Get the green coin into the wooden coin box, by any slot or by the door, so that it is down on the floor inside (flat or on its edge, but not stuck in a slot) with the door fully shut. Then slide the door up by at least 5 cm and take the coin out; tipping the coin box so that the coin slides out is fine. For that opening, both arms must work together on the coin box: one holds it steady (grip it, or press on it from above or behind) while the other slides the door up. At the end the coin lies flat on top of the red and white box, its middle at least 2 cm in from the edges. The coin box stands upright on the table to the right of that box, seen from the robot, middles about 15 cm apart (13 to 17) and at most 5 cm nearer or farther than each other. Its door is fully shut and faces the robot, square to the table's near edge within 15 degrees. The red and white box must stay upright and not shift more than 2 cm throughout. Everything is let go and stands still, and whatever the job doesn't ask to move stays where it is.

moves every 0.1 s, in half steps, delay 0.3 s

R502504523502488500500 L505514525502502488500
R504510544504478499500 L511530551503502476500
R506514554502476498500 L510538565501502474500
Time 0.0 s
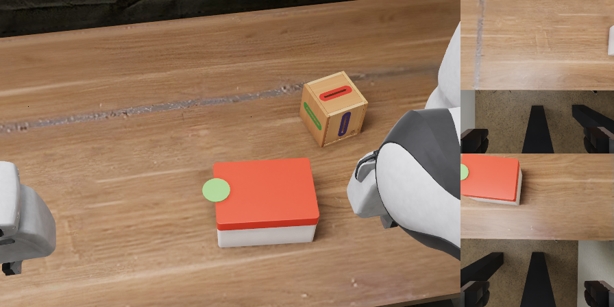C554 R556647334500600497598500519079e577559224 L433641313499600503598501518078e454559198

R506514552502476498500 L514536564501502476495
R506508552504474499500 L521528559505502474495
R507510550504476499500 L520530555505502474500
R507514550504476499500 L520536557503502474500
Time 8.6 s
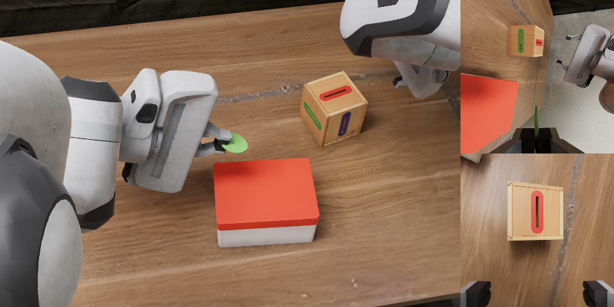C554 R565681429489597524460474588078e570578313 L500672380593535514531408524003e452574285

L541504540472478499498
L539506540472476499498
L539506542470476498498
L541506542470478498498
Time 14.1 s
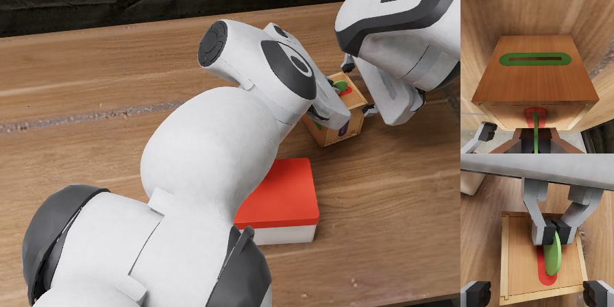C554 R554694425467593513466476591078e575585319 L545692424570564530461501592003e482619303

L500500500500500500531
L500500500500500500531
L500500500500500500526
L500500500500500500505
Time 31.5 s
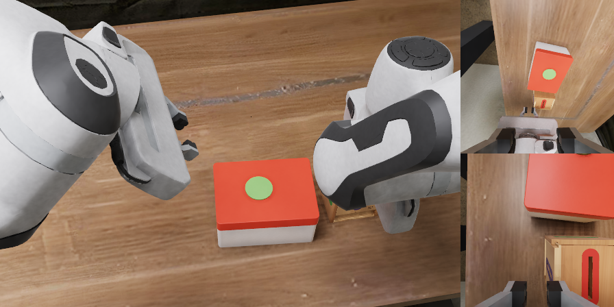C554 R552692369500600501481499598017e565560287 L487641357561577519471500596033e448553240

R500508500
R500510500
R500508500
R500476498
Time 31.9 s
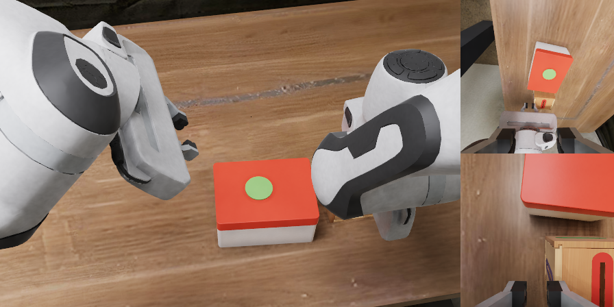C554 R552696370500600501481499598017e565561290 L487641357561577519471500596033e448553240

R500444500
R502404490
R506388481
R505436483
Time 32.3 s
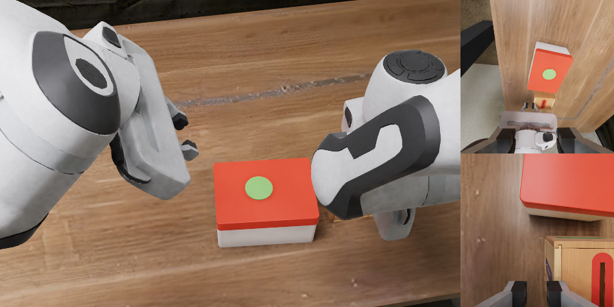C554 R551691370500600502481498598016e565560286 L487641357561577519471500596033e448553240

R501484492
R500516500
R500508502
R500494500
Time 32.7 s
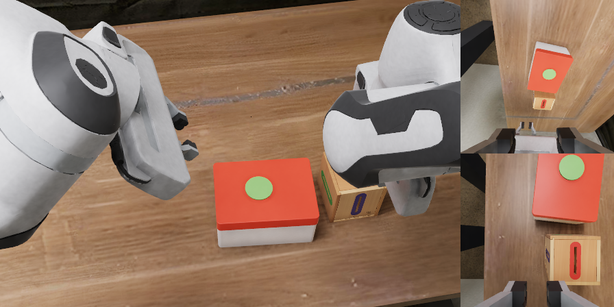C554 R552677367500600501481499598016e568555274 L487641357561577519471500596033e448553240

hold
hold
hold
hold
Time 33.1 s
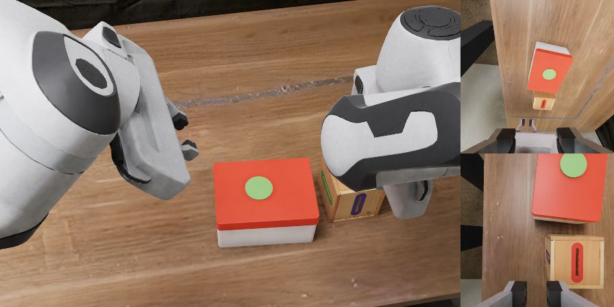C554 R552678368500600501481499598016e568555275 L487641357561577519471500596033e448553240

hold
hold
hold
hold
hold
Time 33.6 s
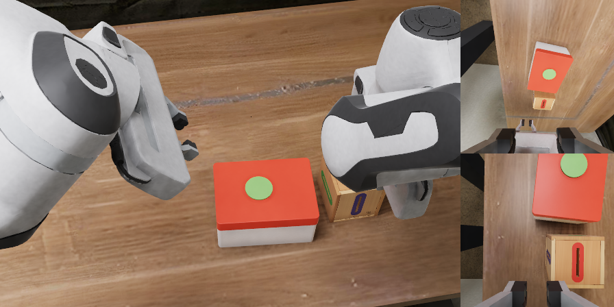C554 R552677368500600501481499598016e568555275 L487641357561577519471500596033e448553240

hold
hold
hold
hold
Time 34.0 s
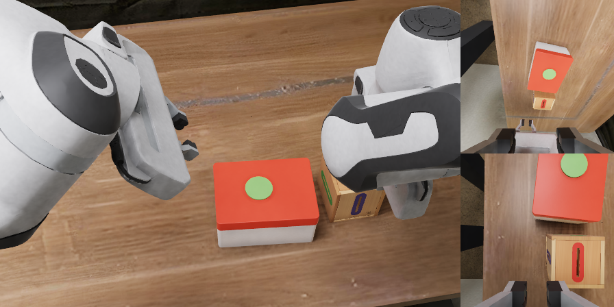C554 R552677368500600501481499598016e568555275 L487641357561577519471500596033e448553240

done
